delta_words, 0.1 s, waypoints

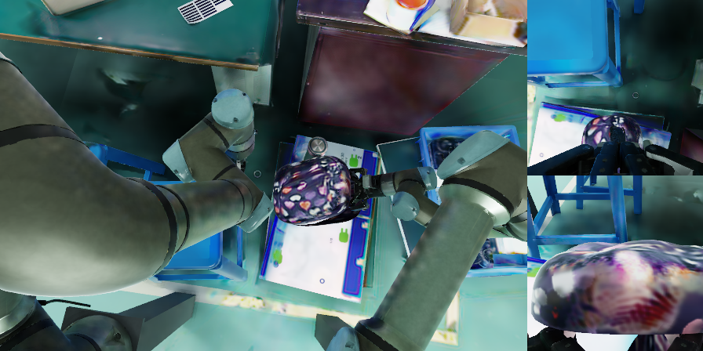R 289 1211 242, -71 71 2, 3 0 100, 87. L -54 881 266, 0 100 0, 3 0 100, 1. Camera 1530, 1 97 24, 100 -1 0

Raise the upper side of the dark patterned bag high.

R left 33 up 31 away 2 tipright 2 open 1 L right 0 tipaway 0 close 1
